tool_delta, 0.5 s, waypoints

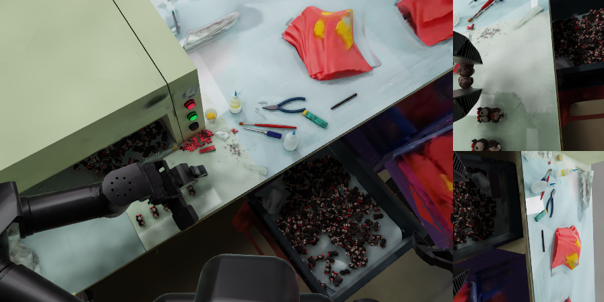R 454 941 207, -30 58 76, 92 -2 38, 94. L -98 1093 377, 38 84 39, -80 51 -32, 31. Camera 1142, -1 92 38, 100 2 0

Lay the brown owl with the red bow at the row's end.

L504502501510501461493
